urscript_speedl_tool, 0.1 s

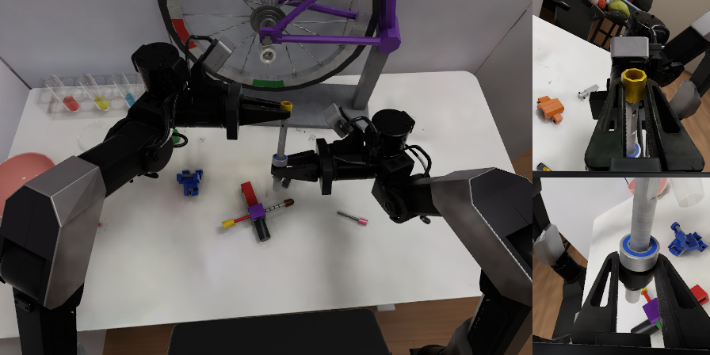R 26 514 257, -100 6 -3, 1 51 86, 26. L 23 425 310, 100 2 -2, -1 -51 -86, 17. Camera 696, 0 91 42, 100 0 0

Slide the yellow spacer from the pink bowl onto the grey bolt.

speedl(in_tool([0.000, 0.000, 0.000, 0.00, 0.00, 0.00]), a=5) # right
rq_move(255) # right
speedl(in_tool([-0.023, 0.002, -0.001, 0.02, 0.01, 0.01]), a=5) # left
rq_move(255) # left
